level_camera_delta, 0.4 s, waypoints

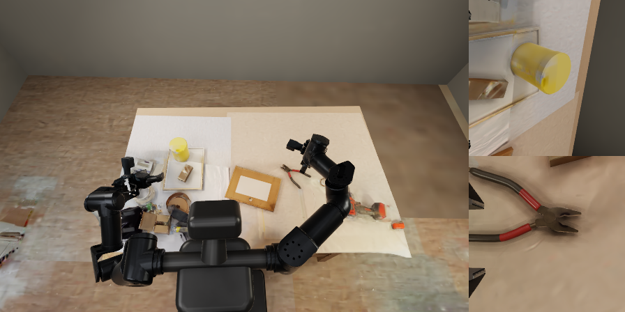R 394 1247 663, 0 100 -1, 49 1 87, 60. L -355 1144 579, 49 53 69, 87 -38 -32, 107. Camera 1308, 1 86 51, 100 -2 0

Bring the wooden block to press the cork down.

R500500500500500500501 L621581556468517539500
